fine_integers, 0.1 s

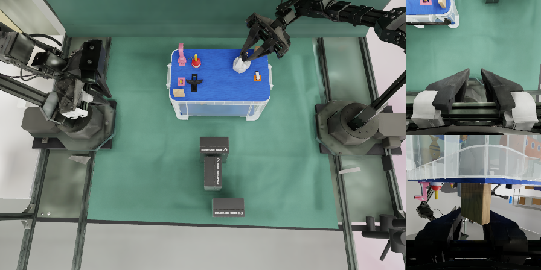R 164 -89 210, -58 72 -37, -77 -64 -3, 23. L -34 275 313, 0 -42 -91, -100 -1 0, 17. Camera -302 24 873, 30 2 -95, 2 -100 -1
16369,-8929,21018,-20495,9372,13683,2280,-3382,27472,31280,19930,-19644,4405,1731

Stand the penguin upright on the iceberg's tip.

16367,-8928,20411,-20504,9521,13782,0,-3403,27448,31291,19923,-19623,4407,1741
